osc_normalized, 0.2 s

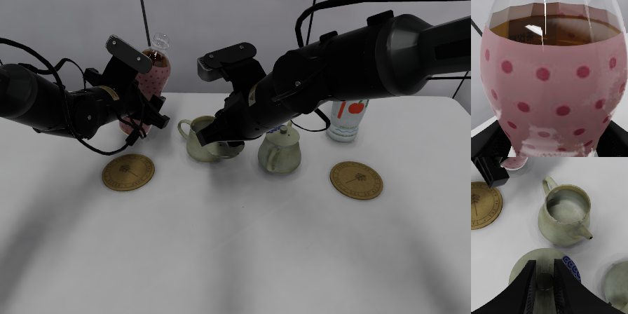R 422 16 130, 53 41 -74, 61 -79 -1, 12. L 566 173 109, 89 -21 -40, -37 -84 -39, 61. Camera 27 4 442, 73 -1 -68, 0 -100 2

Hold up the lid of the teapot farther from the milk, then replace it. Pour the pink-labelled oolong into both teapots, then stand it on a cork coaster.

[-0.001, -0.001, -0.001, -0.007, -0.001, 0.002, 1.00, -0.012, -0.030, -0.022, 0.052, 0.000, -0.031, 0.30]
